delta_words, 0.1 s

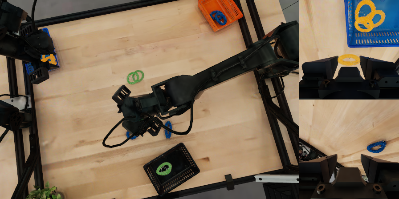R -83 637 43, -62 76 -19, 67 39 -62, 50. L -334 621 234, 33 94 9, -30 1 95, 43. Camera 714, -1 99 16, 100 1 0

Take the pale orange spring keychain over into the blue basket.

R right 5 down 8 near 15 tipnear 5 cw 7 tipright 5 open 3 L left 30 away 21 tipnear 2 ccw 1 tipleft 7 close 43
